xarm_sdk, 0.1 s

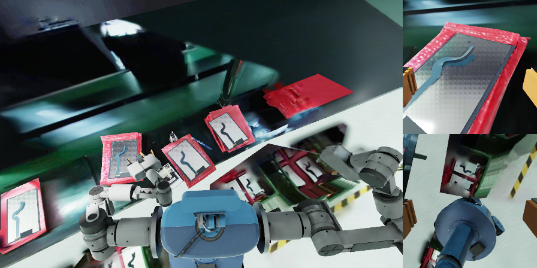R 213 -489 374, 26 2 -96, -67 -72 -19, 68. L 377 358 167, 68 60 -42, 59 -79 -18, 68. Camera -81 23 1202, 49 -1 -87, -4 -100 -1
right.set_servo_cartesian([213.4, -488.9, 374.1, -168.7, -10.3, -44.8])
right.set_gripper_position(850)
left.set_servo_cartesian([377.4, 358.0, 166.8, -156.1, -62.9, 15.3])
left.set_gripper_position(850)

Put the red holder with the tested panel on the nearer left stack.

right.set_servo_cartesian([213.6, -489.1, 374.2, -168.7, -10.3, -44.8])
left.set_servo_cartesian([367.7, 342.9, 159.9, -168.3, -64.7, 26.9])
